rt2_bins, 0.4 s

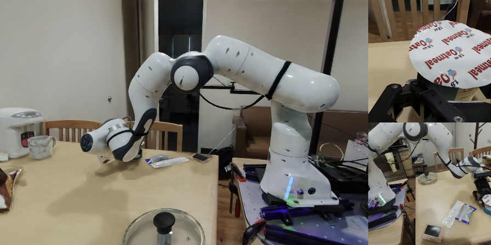R 652 -279 34, -15 -89 -44, -99 17 0, 72. Camera 252 618 420, 14 -96 -23, -99 -15 2

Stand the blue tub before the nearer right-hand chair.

0 128 128 128 127 127 128 0
